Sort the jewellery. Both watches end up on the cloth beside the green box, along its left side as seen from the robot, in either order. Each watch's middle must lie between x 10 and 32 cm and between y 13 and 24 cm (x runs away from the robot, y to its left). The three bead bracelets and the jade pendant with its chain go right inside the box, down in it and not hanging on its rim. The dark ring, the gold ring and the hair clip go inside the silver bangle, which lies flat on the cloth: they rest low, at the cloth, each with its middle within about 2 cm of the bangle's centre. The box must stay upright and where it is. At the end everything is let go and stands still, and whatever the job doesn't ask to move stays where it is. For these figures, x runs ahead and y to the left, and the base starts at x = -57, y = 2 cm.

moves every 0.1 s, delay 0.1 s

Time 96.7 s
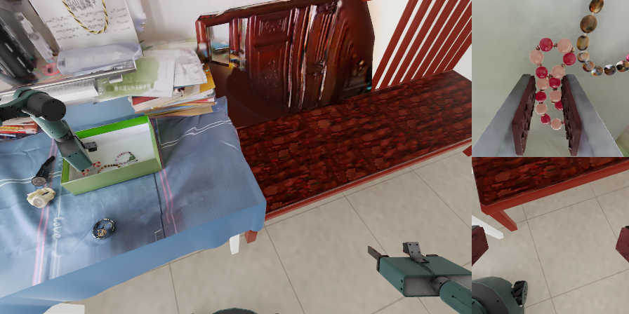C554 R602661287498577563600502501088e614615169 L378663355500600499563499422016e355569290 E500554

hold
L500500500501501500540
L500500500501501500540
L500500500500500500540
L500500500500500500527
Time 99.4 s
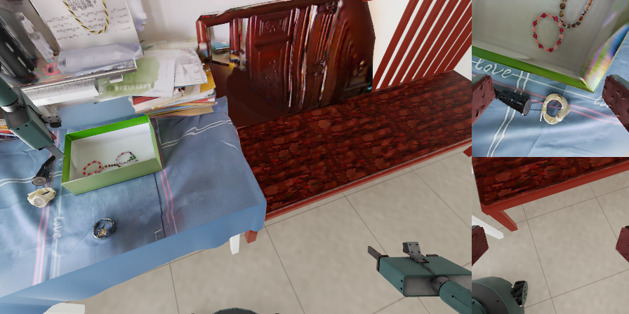C554 R602661287498577563600502502088e614615169 L374629349500600501562500422071e344555282 E500554

hold
hold
hold
hold
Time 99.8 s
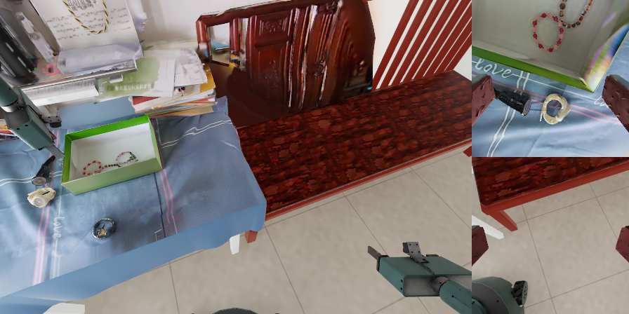C554 R602661287498577563600502502088e614615169 L374629349500600501562500422071e344555282 E500554

hold
hold
hold
hold
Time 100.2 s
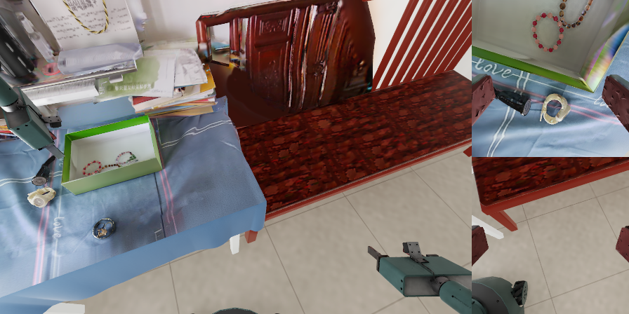C554 R602661287498577563600502502088e614615169 L374629349500600501562500422071e344555282 E500554

done
